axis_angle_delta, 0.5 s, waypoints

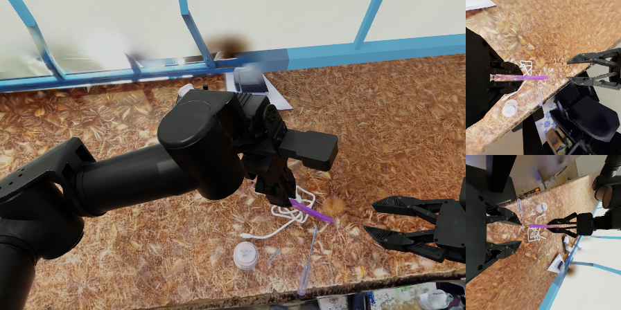R 399 -195 136, 19 69 -69, 97 -26 0, 44. L 412 -29 115, -11 -41 -91, -97 24 0, 14. Camera 165 22 740, 45 11 -89, 23 -97 0

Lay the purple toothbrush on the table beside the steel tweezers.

right position: 0.0 0.0 0.0; rotation: 0.19 -0.87 0.46 0.1; gripper: 4.4
left position: 2.1 -4.1 0.8; rotation: -0.15 -0.25 -0.96 1.0; gripper: 0.0
